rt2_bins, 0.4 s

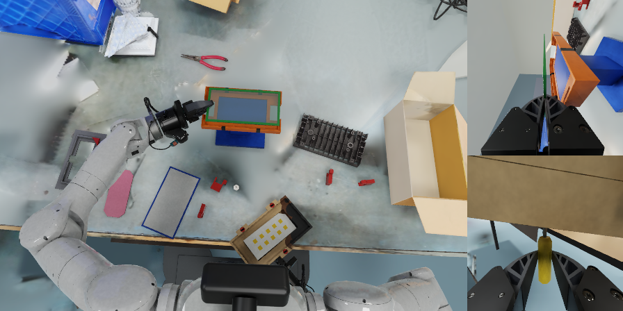R 118 -76 -67, 73 65 -22, 68 -72 13, 22. L 532 113 190, 48 -88 -1, -5 -2 -100, 3. Camera 99 18 1038, 31 2 -95, 5 -100 0

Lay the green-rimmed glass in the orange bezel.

0 128 128 128 128 128 128 255 129 129 126 132 120 128 255
